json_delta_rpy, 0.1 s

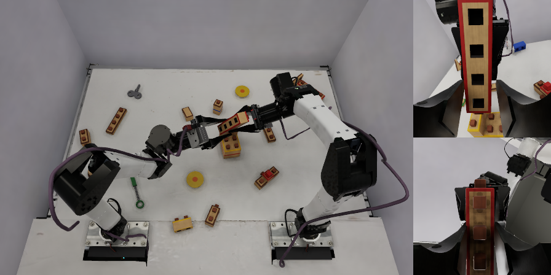R 277 -63 263, -12 89 -43, -88 -29 -36, 32. L 273 -42 251, 26 -94 20, -87 -32 -37, 45. Camera -167 21 965, 49 -1 -87, 0 -100 1

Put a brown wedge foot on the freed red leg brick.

{"right": {"grip": 0.00}, "left": {"position": {"x": -1.9, "y": 5.7, "z": -1.1}}}
